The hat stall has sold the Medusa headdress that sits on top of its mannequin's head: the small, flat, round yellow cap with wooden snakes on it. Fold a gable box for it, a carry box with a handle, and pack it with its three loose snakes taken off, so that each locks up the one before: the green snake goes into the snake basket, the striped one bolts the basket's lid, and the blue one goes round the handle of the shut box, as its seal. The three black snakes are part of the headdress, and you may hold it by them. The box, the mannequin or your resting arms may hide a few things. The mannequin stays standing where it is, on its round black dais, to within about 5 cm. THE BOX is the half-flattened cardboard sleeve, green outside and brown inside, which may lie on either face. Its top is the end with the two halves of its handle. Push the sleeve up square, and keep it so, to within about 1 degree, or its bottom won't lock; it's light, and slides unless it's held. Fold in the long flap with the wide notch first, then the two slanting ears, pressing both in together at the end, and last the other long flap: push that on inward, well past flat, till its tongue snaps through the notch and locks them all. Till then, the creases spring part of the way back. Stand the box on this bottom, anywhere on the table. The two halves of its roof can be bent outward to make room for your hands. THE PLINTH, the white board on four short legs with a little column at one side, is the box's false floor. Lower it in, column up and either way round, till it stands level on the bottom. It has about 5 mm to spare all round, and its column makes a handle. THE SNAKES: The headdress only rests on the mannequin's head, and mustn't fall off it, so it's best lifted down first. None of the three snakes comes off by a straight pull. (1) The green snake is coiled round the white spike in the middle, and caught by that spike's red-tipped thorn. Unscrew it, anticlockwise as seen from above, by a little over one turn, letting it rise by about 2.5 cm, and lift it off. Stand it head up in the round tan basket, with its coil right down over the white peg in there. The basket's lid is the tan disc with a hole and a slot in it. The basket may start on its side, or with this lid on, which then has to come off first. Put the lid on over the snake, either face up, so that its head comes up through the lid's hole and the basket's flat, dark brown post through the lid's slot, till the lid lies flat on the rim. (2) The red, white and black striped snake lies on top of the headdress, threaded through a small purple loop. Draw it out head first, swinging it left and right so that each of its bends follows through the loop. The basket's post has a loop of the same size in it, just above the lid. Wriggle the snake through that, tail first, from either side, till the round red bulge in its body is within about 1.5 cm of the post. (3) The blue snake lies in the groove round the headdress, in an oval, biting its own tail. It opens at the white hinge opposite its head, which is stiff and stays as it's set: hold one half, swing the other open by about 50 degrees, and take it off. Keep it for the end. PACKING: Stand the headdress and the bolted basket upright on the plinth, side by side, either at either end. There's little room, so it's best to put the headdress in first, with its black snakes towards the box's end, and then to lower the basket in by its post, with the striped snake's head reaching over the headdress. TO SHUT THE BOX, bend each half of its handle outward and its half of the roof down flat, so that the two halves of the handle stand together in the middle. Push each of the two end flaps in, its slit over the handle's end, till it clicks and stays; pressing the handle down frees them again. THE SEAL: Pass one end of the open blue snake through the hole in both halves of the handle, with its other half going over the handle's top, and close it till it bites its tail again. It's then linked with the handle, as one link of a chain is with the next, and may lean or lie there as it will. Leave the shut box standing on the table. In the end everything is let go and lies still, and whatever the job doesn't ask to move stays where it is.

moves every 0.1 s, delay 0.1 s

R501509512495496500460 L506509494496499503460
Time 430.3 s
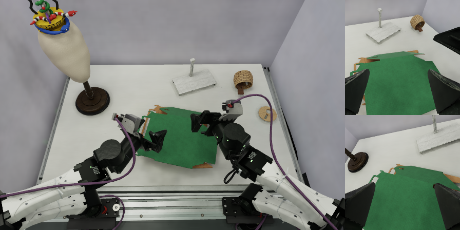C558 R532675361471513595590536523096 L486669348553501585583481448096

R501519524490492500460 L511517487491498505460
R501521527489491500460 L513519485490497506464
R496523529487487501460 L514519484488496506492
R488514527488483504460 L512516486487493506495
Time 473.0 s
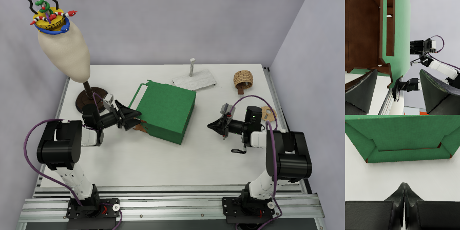C558 R543718373410522538539499592000 L467708379585512551516401497070

L503495513501504497500
L502494510502503498500
L501493507
L501492506
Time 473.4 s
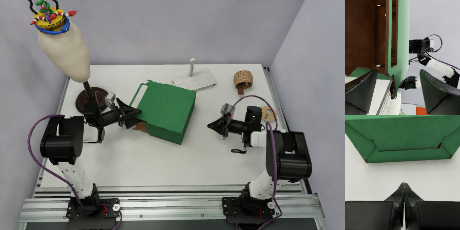C558 R543718373410522538539499592000 L468708381587511548513401499070

L500492506
L500492507
L500493507
L500493507
L500493507
R512491500498502498500 L500493507502500500460
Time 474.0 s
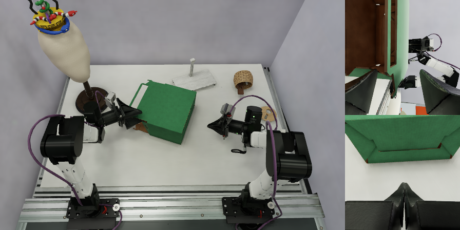C558 R543718373410522538539500592000 L468708381587510547513401498070

R524482501497505495500 L500493507502500500460
R531475501497506494500 L500493507502500500460
R536465505499507492500 L501486507505500506468
R536467503498507492500 L502479507507500512472
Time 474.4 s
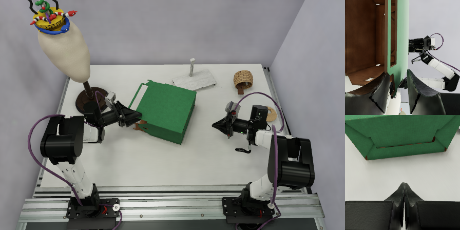C558 R549714373413525542544502590000 L468708381587511547513401499020

R534474498494506492500 L503475505508500515488
R535476496493507492500 L502479502508498519500
R536475496493507491500 L500482502507497521500
R534476495494507490500 L499485504506497521500
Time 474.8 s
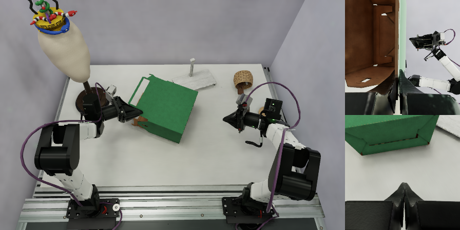C558 R559705375417531547550502587000 L470700381587516546523403491003

R536474495494507490500 L498484504507497522498
R536473494494507490500 L498483503508497523498
R535473494494507490500 L497484502508497522498
R536473494494507490500 L497483501509498522498
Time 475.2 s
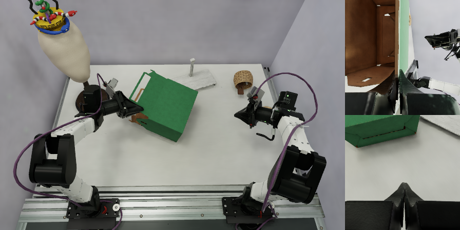C558 R570697376424538552557502582000 L471695382583528548539409486003

R536475493493507490500 L497481501510499523498
R534478493492507491500 L496482501509499522498
R524488493493505493500 L497480500511501524498
R512497492494502495500 L497478499513502526498
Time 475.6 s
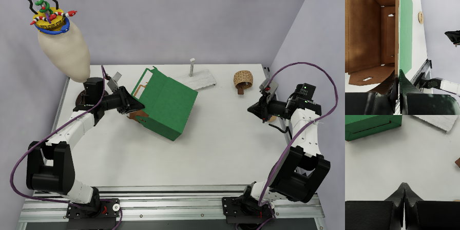C558 R581687376431544557564499577000 L473690382578539549554418481003

R504502492495500496500 L498477499515504528498
R503500495497500497500 L498476499517506528498
R504499498498500497500 L497478499517507528498
R504498499499500497500 L496480499517508528498
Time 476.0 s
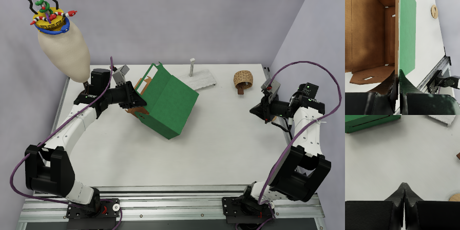C558 R582688374432547556564502576000 L475685382572550549568434468003

R504497499500500496500 L496482499517509528498
R504497500500500496500 L497484500517510528498
R504497500500500496500 L498487501516510528498
R504497500500500496500 L499490501515510528498
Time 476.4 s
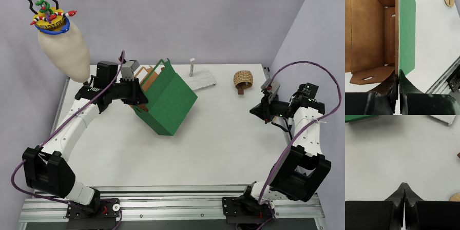C558 R582688374432547556565503576000 L478679381565557550576456452003

R504496500500500497500 L500492499516508528498
R504496500500500497500 L501492498517507528498
R504496500500500497500 L503492496518505528498
R504496500500500497500 L504490496520504527498
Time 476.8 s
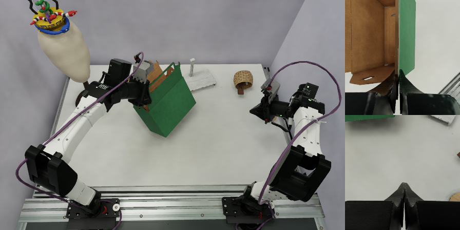C558 R582688374432548556565503576000 L482678378557565550577480439003

R504496500500500497500 L506491495521501526498
R504496500500500497500 L506491493523499526498
R503497500500500497500 L507492491524496525498
R503498500 L506492490525495525498
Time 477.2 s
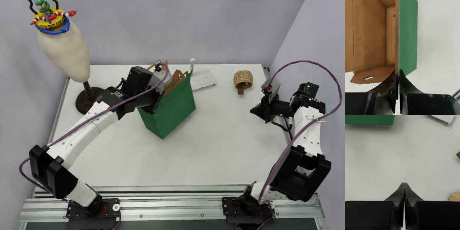C558 R582687374433548556565502576000 L489679373546569556573507432003

R491491503499500498500 L502494493521494519498
R479482507498500497500 L497494499518493513498
R469474511498500497500 L495496502515492507498
R472476510 L492494506512492504498
